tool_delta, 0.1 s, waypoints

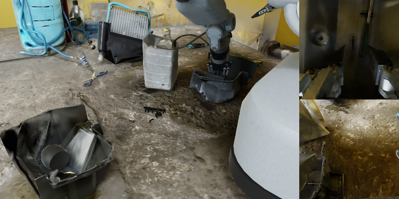R 449 241 1178, -69 61 40, 51 2 86, 101. L 289 474 1007, 19 91 37, 89 0 -45, 28. Camera 527, 0 48 87, 100 0 0

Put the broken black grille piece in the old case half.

R500500500 L505486402504500486501
